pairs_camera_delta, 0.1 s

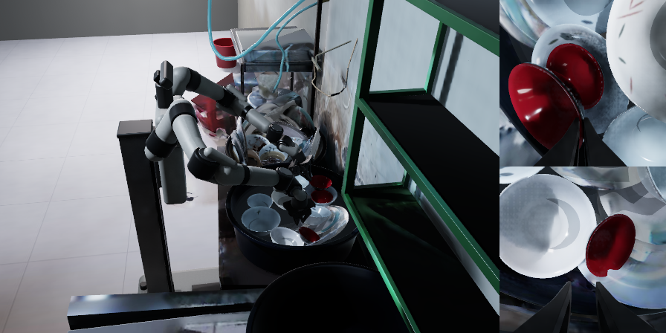R 183 203 1660, 7 77 64, 91 -31 27, 21. L 257 52 1934, 47 83 29, -80 25 55, 4. Camera 1352, 0 -83 -56

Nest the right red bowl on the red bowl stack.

R: position x=+0 y=+7 z=+4 rotation rx=-0.5 ry=-0.7 rz=-0.6 grip=+1 | L: position x=+5 y=+7 z=-1 rotation rx=+0.5 ry=+1.9 rz=+0.7 grip=-4
